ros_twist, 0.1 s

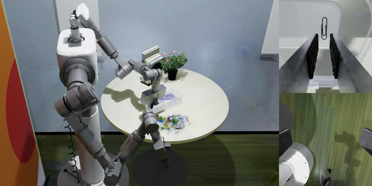R 403 -423 84, 28 1 -96, 1 -100 0, 94. L 419 100 25, -11 21 -97, -88 -47 0, 14. Camera 114 -1554 1297, 12 82 -56, 99 -14 0

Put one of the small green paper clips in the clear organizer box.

right_twist: {linear: {x: 0.000, y: 0.000, z: 0.000}, angular: {x: 0.00, y: 0.00, z: 0.00}}
right_gripper: {position: 0.094}
left_twist: {linear: {x: 0.009, y: -0.004, z: 0.085}, angular: {x: 0.03, y: 0.05, z: -0.01}}
left_gripper: {position: 0.021}
